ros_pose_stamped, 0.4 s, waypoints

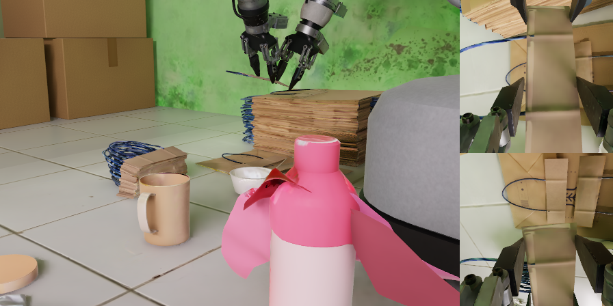R 485 -65 212, 23 33 -92, -96 -6 -27, 47. L 475 9 233, 25 -44 -86, -97 -7 -25, 49. Camera -418 817 325, 77 -60 -23, -62 -79 0
right_pose: {position: {x: 0.4852, y: -0.0652, z: 0.2124}, orientation: {x: -0.729, y: 0.653, z: 0.023, w: 0.204}}
right_gripper: {position: 0.0472}
left_pose: {position: {x: 0.4753, y: 0.0086, z: 0.2328}, orientation: {x: 0.688, y: -0.678, z: 0.252, w: 0.068}}
left_gripper: {position: 0.0488}

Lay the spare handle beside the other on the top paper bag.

right_pose: {position: {x: 0.4854, y: -0.0647, z: 0.2126}, orientation: {x: -0.730, y: 0.651, z: 0.024, w: 0.205}}
right_gripper: {position: 0.0324}
left_pose: {position: {x: 0.4742, y: 0.0107, z: 0.2379}, orientation: {x: 0.688, y: -0.677, z: 0.252, w: 0.067}}
left_gripper: {position: 0.0620}
